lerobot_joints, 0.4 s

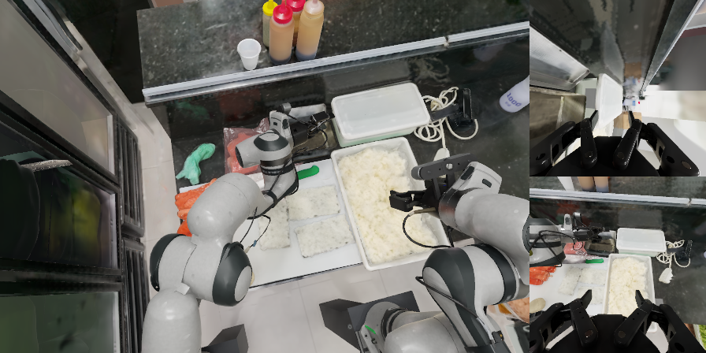R joints -1 -65 -9 -164 -7 128 -7, 349 -354 384, 48 -1 -88, 3 -100 2, 89. L joints -20 57 -22 -73 -101 147 48, 678 -288 179, 27 -93 -24, 1 -25 97, 66. Camera 216 50 1144, 31 -8 -95, -24 -97 0
{"right_j1.pos": -0.8, "right_j2.pos": -64.6, "right_j3.pos": -9.0, "right_j4.pos": -164.0, "right_j5.pos": -6.5, "right_j6.pos": 127.8, "right_j7.pos": -6.6, "right_grip.pos": 100, "left_j1.pos": -19.6, "left_j2.pos": 56.8, "left_j3.pos": -22.0, "left_j4.pos": -72.9, "left_j5.pos": -100.7, "left_j6.pos": 146.6, "left_j7.pos": 48.3, "left_grip.pos": 74}

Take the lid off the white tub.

{"right_j1.pos": -0.8, "right_j2.pos": -64.6, "right_j3.pos": -9.0, "right_j4.pos": -164.0, "right_j5.pos": -6.5, "right_j6.pos": 127.8, "right_j7.pos": -6.6, "right_grip.pos": 100, "left_j1.pos": -19.7, "left_j2.pos": 58.0, "left_j3.pos": -22.3, "left_j4.pos": -70.4, "left_j5.pos": -101.5, "left_j6.pos": 145.8, "left_j7.pos": 48.9, "left_grip.pos": 74}
